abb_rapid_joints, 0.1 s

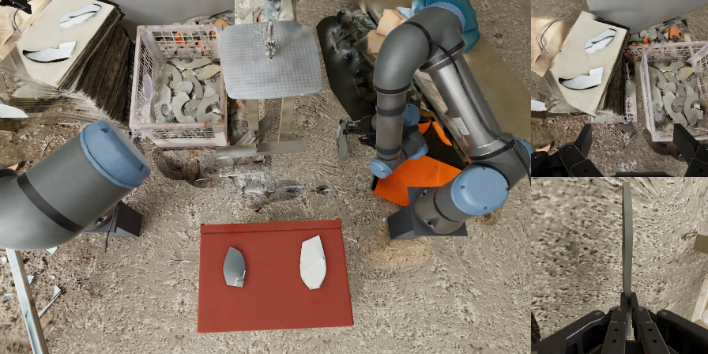R joints -51 -155 -140 54 100 -136, 391 -340 -485, 26 45 -86, -1 89 46, 5. L joints -44 -54 -111 -85 71 41, 371 615 111, 47 1 -89, 0 -100 -1, 88. Camera -257 13 656, 36 -1 -93, 1 -100 1
T_ROB_R: MoveAbsJ [-50.9,-154.6,-140.3,54.0,100.5,-136.2], vmax, fine, tool0;
T_ROB_R: g_MoveTo 5.4;
T_ROB_L: MoveAbsJ [-44.5,-53.6,-111.3,-84.6,71.0,41.4], vmax, fine, tool0;
T_ROB_L: g_MoveTo 87.6;

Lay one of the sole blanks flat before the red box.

T_ROB_R: MoveAbsJ [-52.1,-159.8,-137.8,59.8,104.3,-134.2], vmax, fine, tool0;
T_ROB_R: g_MoveTo 0.3;
